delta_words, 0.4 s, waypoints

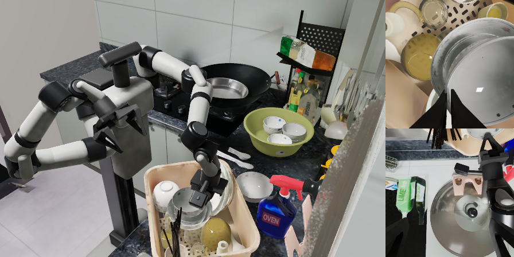R -166 508 685, 65 63 -43, 57 -2 82, 89. L 40 753 690, -12 99 0, -91 -11 40, 4. Base. Camera 955, 0 56 83, 100 0 0

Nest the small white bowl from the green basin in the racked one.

R right 0 L right 8 down 27 away 4 tipnear 1 ccw 2 close 4
